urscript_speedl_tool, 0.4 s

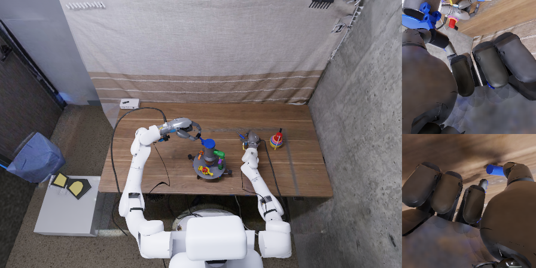R 280 1381 850, -34 82 46, -81 0 -59, 32, tips -50 -144 232, -49 -183 232, -22 -142 136, 2 -144 130, 17 -149 127. L -32 1035 647, 60 76 -25, 38 0 92, 19, tips -70 156 212, -70 186 215, -40 150 120, -16 154 117, 1 158 112. Camera 1402, -1 84 54, 100 2 0

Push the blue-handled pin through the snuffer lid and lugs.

speedl(in_tool([0.001, -0.002, 0.026, 0.00, 0.00, 0.00]), a=5) # right
rq_move(190) # right
set_thumb([0.004, -0.008, -0.003]) # right
set_index([0.004, 0.010, -0.003]) # right
set_middle([0.000, 0.000, 0.000]) # right
set_ring([0.000, 0.000, 0.000]) # right
set_little([0.000, 0.000, 0.000]) # right
speedl(in_tool([0.000, 0.000, 0.000, 0.00, 0.00, 0.00]), a=5) # left
rq_move(255) # left
set_thumb([0.000, 0.000, 0.000]) # left
set_index([0.000, 0.000, 0.000]) # left
set_middle([0.000, 0.000, 0.000]) # left
set_ring([0.000, 0.000, 0.000]) # left
set_little([0.000, 0.000, 0.000]) # left
